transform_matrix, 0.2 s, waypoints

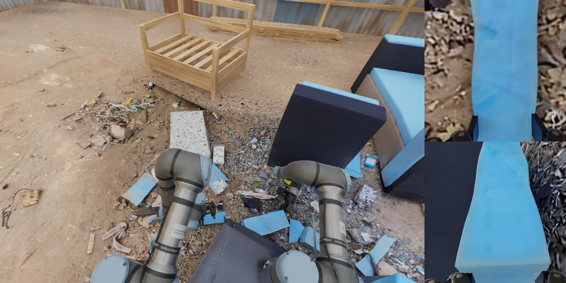R 368 -499 71, -80 54 -26, 34 5 -94, 59. L 377 27 26, 0 -2 -100, -99 -12 0, 57. Camera -112 3 1326, 67 -4 -74, -3 -100 3
right matrix: 0.497 0.341 -0.798 0.368 0.839 0.046 0.542 -0.499 0.222 -0.939 -0.263 0.071; gripper: 0.059
left matrix: 0.122 -0.993 0.003 0.377 -0.992 -0.122 -0.023 0.027 0.023 0.000 -1.000 0.026; gripper: 0.057

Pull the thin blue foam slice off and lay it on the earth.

right matrix: 0.498 0.337 -0.799 0.367 0.839 0.047 0.542 -0.499 0.220 -0.940 -0.259 0.065; gripper: 0.019
left matrix: 0.123 -0.992 0.001 0.377 -0.992 -0.123 -0.022 0.027 0.022 0.002 -1.000 0.021; gripper: 0.045
